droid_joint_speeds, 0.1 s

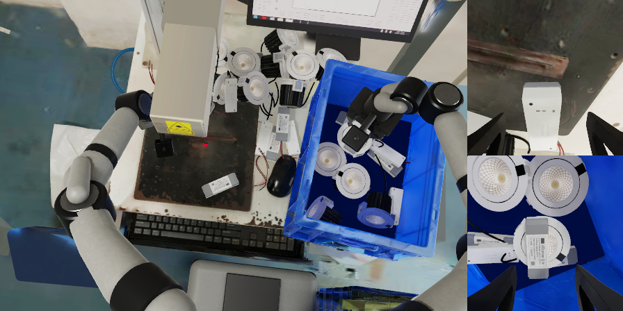R joints -59 42 -53 -74 -15 -40 -83, 482 -183 185, -12 11 -99, 52 85 3, 45. L joints -52 40 -64 -61 -73 -40 -30, 510 297 39, 25 7 -97, -25 97 0, 64. Camera 94 64 1247, 26 3 -96, 11 -99 0

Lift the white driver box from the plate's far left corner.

[-0.72, 0.43, -0.76, -1.14, 0.45, 1.33, 0.22, 0.28, 0.09, -0.15, 0.11, 0.24, -0.21, -0.03, 0.16, 0.28]
